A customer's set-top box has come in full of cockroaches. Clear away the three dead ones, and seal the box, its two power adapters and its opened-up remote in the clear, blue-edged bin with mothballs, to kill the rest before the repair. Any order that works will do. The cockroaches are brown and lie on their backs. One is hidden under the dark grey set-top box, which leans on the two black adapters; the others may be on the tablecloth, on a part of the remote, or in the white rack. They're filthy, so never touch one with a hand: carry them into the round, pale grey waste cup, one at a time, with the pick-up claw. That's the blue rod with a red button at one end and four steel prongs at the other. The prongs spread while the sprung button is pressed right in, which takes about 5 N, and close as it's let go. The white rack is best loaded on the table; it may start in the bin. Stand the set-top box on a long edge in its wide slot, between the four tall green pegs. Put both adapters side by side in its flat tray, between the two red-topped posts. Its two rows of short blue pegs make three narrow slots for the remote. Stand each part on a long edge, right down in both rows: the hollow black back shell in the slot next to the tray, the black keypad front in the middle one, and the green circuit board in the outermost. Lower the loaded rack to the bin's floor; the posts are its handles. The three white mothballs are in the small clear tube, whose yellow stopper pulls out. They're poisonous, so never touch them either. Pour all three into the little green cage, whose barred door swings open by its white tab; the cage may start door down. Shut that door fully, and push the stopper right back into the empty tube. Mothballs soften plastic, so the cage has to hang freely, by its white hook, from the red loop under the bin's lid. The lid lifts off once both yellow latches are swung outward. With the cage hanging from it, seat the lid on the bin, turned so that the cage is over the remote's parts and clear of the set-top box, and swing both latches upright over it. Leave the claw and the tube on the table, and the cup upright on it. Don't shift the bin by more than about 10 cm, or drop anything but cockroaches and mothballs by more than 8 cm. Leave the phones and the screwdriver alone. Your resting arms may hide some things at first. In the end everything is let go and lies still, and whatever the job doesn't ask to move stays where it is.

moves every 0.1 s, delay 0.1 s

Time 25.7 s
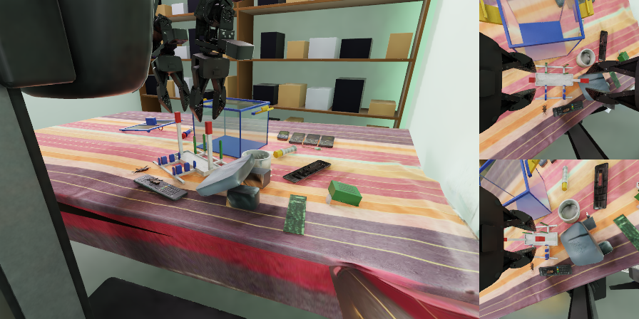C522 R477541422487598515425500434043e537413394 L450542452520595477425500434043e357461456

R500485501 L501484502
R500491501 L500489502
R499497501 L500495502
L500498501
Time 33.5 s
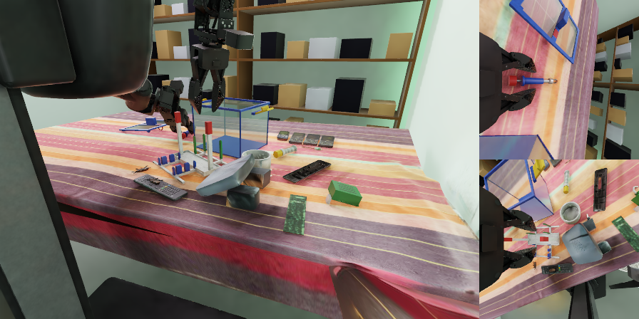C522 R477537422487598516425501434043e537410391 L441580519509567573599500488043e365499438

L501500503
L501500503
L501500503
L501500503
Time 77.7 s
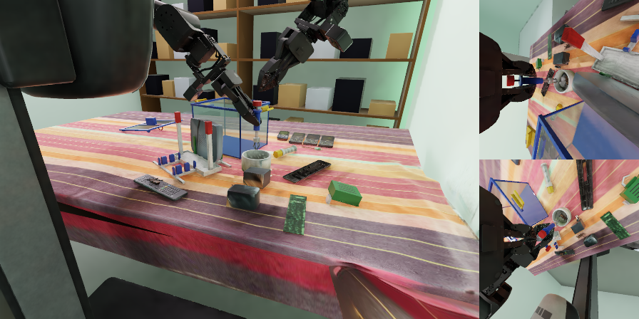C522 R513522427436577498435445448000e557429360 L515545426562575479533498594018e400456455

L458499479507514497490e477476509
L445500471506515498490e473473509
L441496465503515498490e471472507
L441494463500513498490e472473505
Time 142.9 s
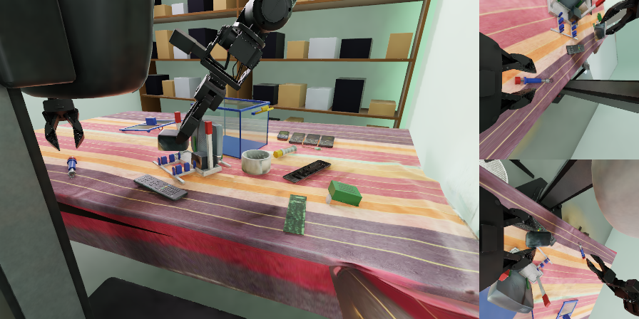C522 R461549402440579512498483599047e545424389 L369566428538569439415500447040e326451441

R486507548506518501490e495521517
R487509551507521500490e494526519
R488508551507523499490e493530519
R489508547506523499490e491532518
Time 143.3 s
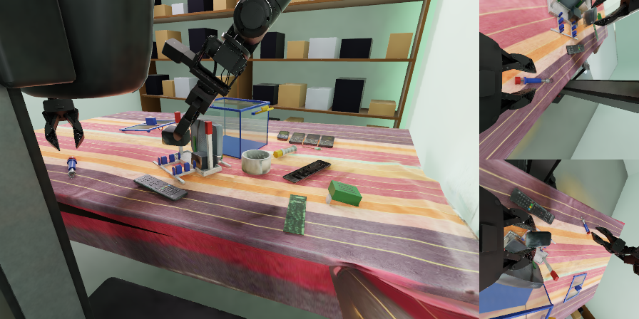C522 R457552422448577536526474593047e543432396 L369566428538569439415500447040e326451441

R491507541505523499490e490534517
R494507533503523497490e490535515
R495506523501522497490e490535512
R494504516500519497490e490532509
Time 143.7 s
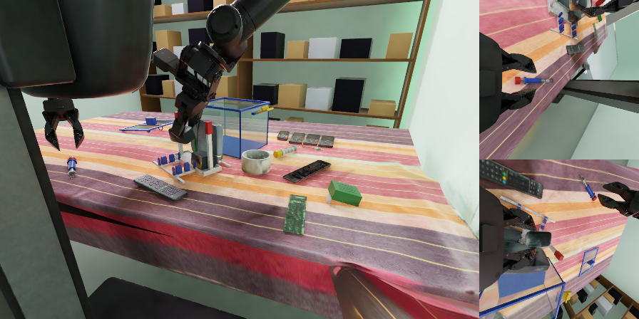C522 R456556438468576556554466577047e539445402 L369566428538569439415500447040e326451441

R497504508499516497490e491529507
R497502504499513497490e492524504
R498502501498509498490e494518503
R497500501499505499490e497511501
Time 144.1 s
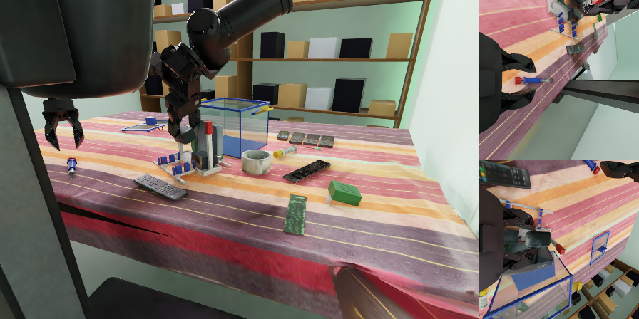C522 R456557441485579560568464564047e536455405 L369566428538569439415500447040e326451441

R499499502e499505500
hold
hold
hold
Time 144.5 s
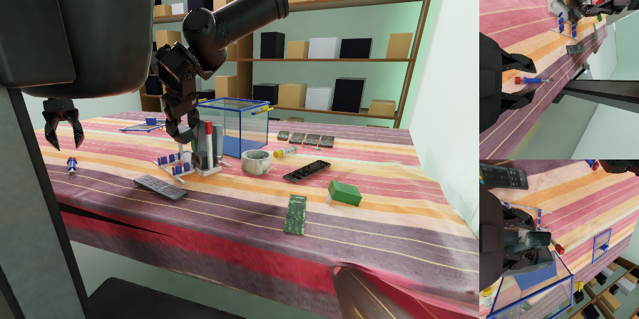C522 R456557441488579560570464562047e535458405 L369566428538569439415500447040e326451441

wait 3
R501506501
R502512503
R502515503500499501490
R502515503
R504515503
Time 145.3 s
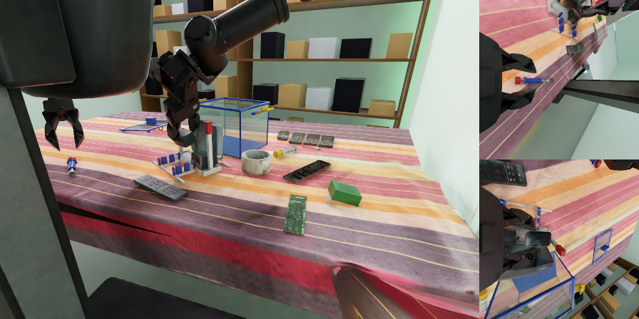C522 R456561442487579560569464562047e535460405 L369566428538569439415500447040e326451441

R503514503501500500490
R501515501
R501516499
R501516498
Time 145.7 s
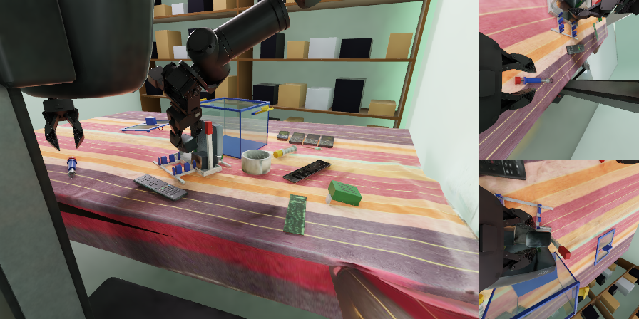C522 R457567444486578561569463562047e534463404 L369566428538569439415500447040e326451441

R500515499
R500511498
R500506499
R500504499
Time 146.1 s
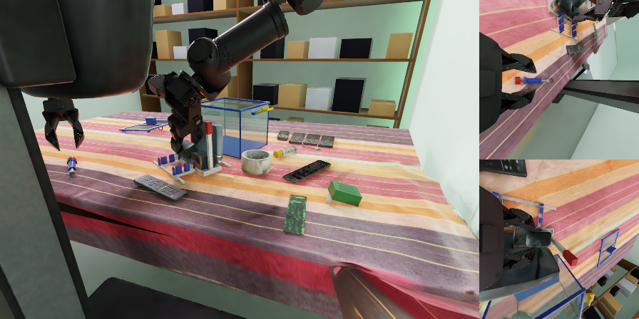C522 R457571444487578561569463562047e533466404 L369566428538569439415500447040e326451441

R499503499
R500503499
R500503499
R499502499500500501514
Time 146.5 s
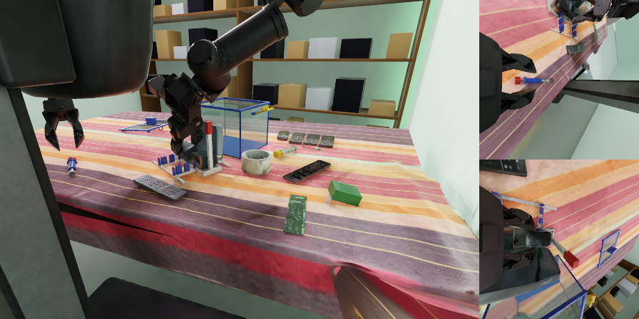C522 R457572444487578561569463562047e533467404 L369566428538569439415500447040e326451441

R497501497499500501509
R499501497499500500508
hold
R500495495
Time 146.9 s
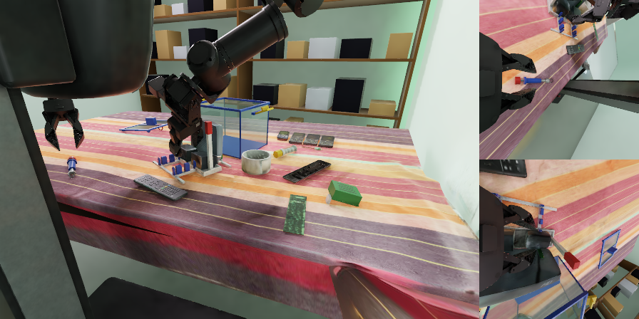C522 R457573443486578561570464562055e533467404 L369566428538569439415500447040e326451441

R501491492
R502488491
R503488491
R503488490
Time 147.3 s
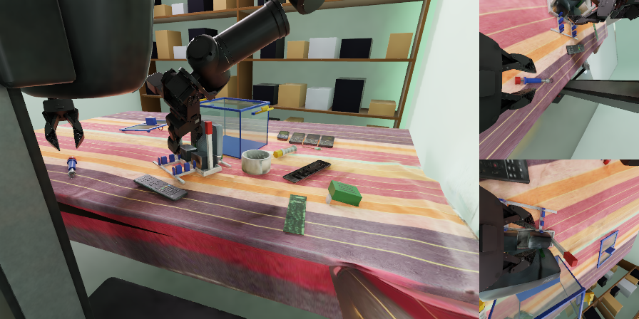C522 R457569440486578561570464562055e534466403 L369566428538569439415500447040e326451441

R504489490
R504490491
R503490491500500500506
R503489490500500500506
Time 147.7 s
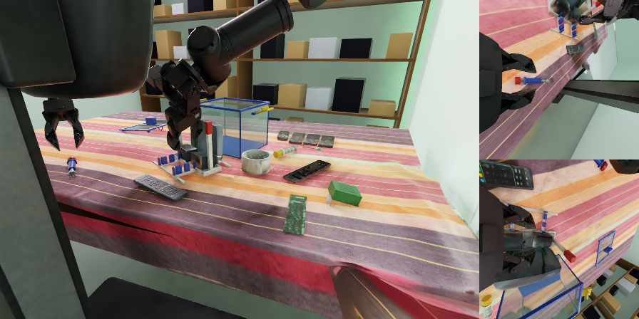C522 R458565437486578561570464562056e536463402 L369566428538569439415500447040e326451441

R503489490500500500505
R503492493
R502496496
R502499498
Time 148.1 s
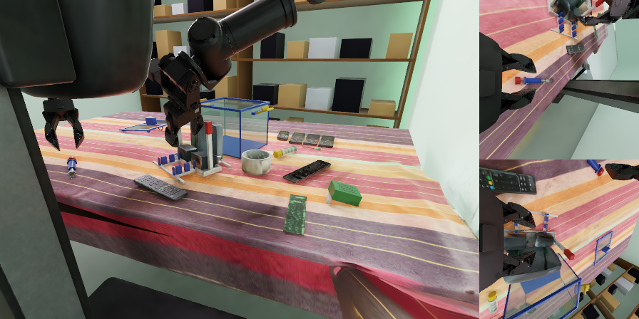C522 R458561434486578561570464562061e538462401 L369566428538569439415500447040e326451441

R502500499
R502501499
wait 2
R502498498e504499496
R504490494498500501500e513499485
R506478490496501503500e524499470
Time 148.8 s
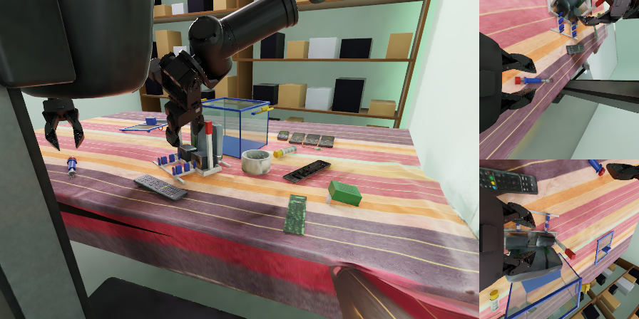C522 R459560433486578561569464562061e540461398 L369566428538569439415500447040e326451441

R512468488496501504500e532498456
R519461487498501504500e534495445
R528459485500500501500e532492438
R534461483501500498500e525491438
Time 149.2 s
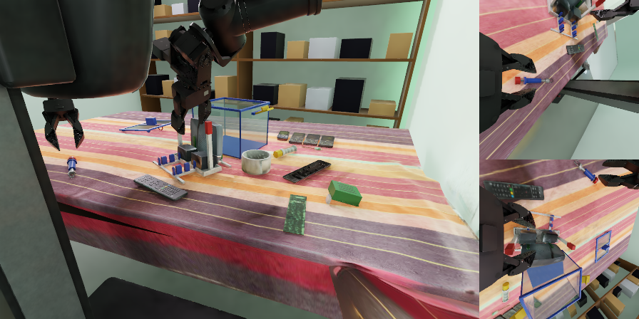C522 R466548428484581557570469564061e551460382 L369566428538569439415500447040e326451441

R536467483501500496500e518490442
R531475484501500495500e511490454
R520485489501500496500e506493472
R507494495e502497489
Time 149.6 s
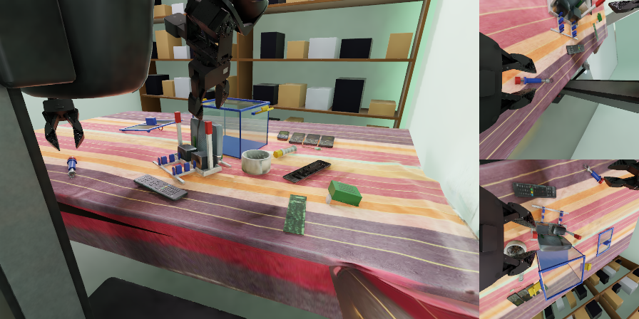C522 R480537421489581557568464564061e559456361 L369566428538569439415500447040e326451441

R501498499
hold
hold
hold
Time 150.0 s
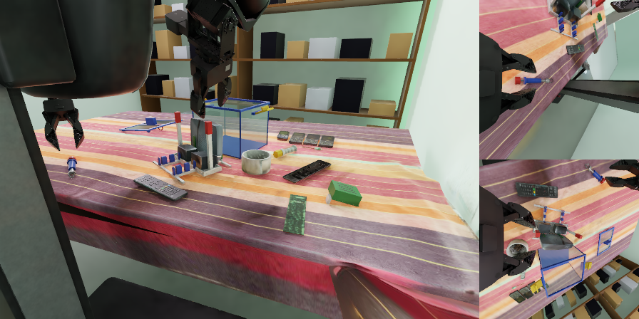C522 R481536420489581557567464564061e559455358 L369566428538569439415500447040e326451441

R508503498499502499500e501498495
R529512494495508497500e502495484
R557524486490516495500e503491468
R580533475486523495500e501488453
R592537459483530496500e497489440
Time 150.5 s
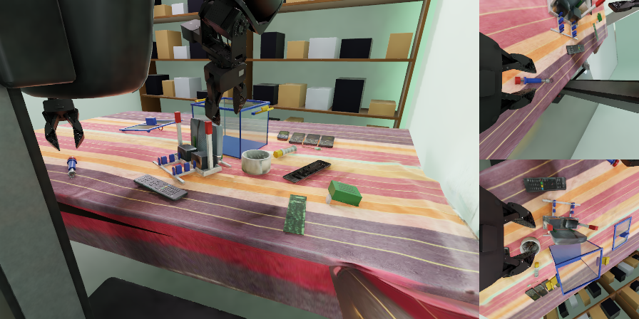C522 R496543416501587550575466557061e559453350 L369566428538569439415500447040e326451441

R592538442482535499500e490493433
R579538427482538503500e483498429
R558539417484539508500e475507429
R531538420487538512500e469515434
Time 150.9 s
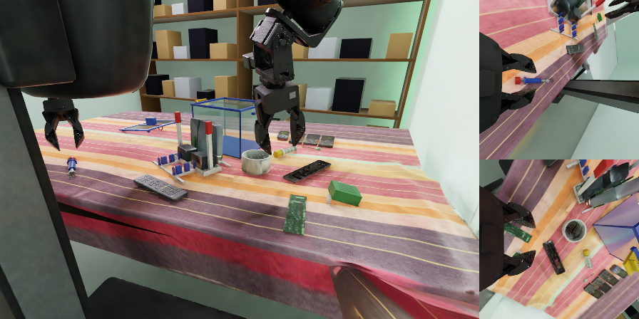C522 R529557392518596522595478522061e555451325 L369566428538569439415500447040e326451441

R511536426489534513500e466518445
R492531441492528514500e468519457
R486524458495522512500e473516469
R488515476498513507500e483511482
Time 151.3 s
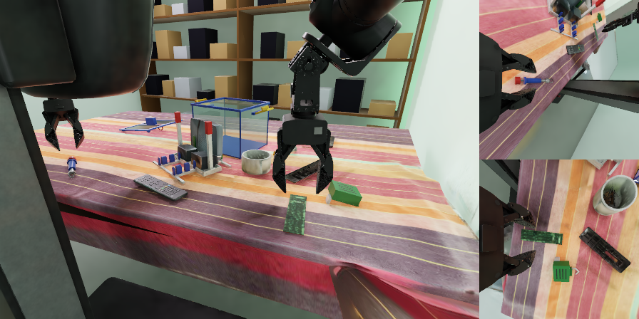C522 R533571365505600502598496481061e544457304 L369566428538569439415500447040e326451441

R494506491499505503500e493505493
R498502498
R501501501
hold
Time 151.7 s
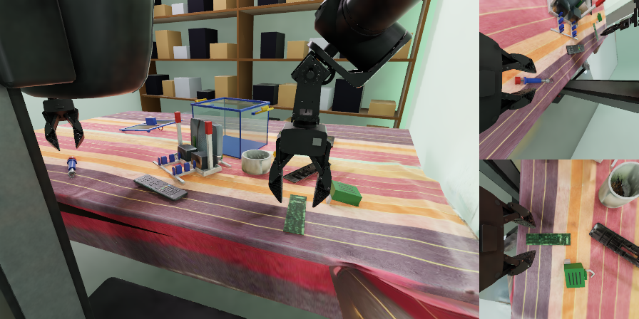C522 R531573361500600500596500473061e540459300 L369566428538569439415500447040e326451441

hold
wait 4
R500506500500500500492 L500500500500500500486
R500512500500500500492 L500500500500500500486
R499514499500500500494 L500500500500500500489
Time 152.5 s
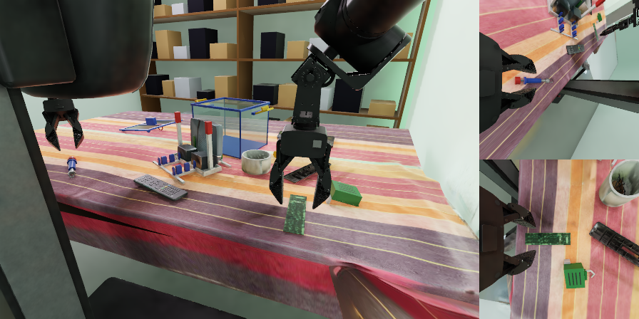C522 R531575361500600500596500473058e540460301 L369566428538569439415500447034e326451441

R499513500
R499509500
R499507500
R500507500
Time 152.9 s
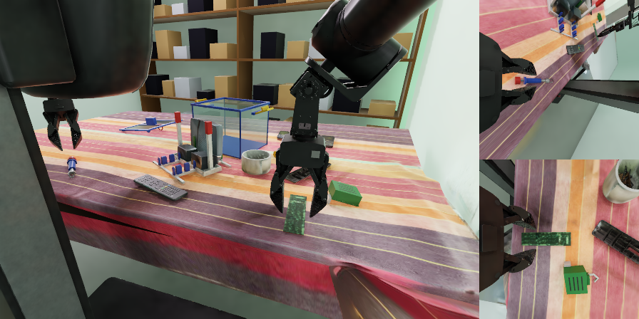C522 R531579361500600500596500473054e542461303 L369566428538569439415500447027e326451441

R500506500
R500504500
R500503500
R500502500
